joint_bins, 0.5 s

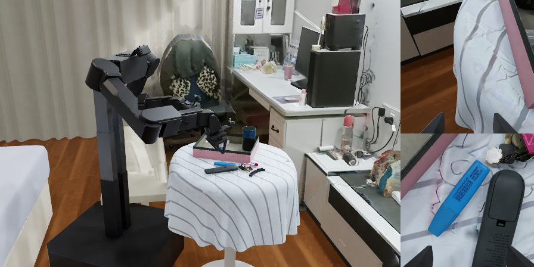R joints -63 26 81 -88 -66 -17 68, 496 -48 95, 24 21 -95, 71 -70 2, 54. L joints -32 -17 22 126 26 -6 -38, 274 342 92, 87 2 -50, 2 -100 -1, 35. Camera 993 -1662 788, -32 88 -34, 94 34 0

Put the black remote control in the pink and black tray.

133 132 123 133 127 116 122 149 128 128 128 128 128 128 128 89
